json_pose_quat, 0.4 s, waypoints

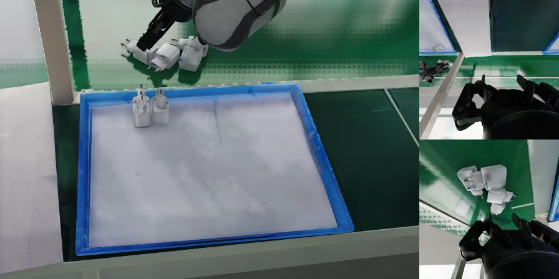R 659 -44 61, 35 41 -84, -84 53 -10, 60. L 352 435 404, 50 0 -87, 1 100 0, 88. Camera -241 30 706, 67 -17 -72, -16 -98 8
{"right": {"position": [0.659, -0.044, 0.061], "rotation": [0.265, -0.475, 0.834, 0.093], "gripper": 0.060}, "left": {"position": [0.352, 0.435, 0.404], "rotation": [0.256, 0.003, 0.967, -0.001], "gripper": 0.088}}

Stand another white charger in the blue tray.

{"right": {"position": [0.666, -0.040, 0.047], "rotation": [0.198, -0.385, 0.897, 0.087], "gripper": 0.059}}
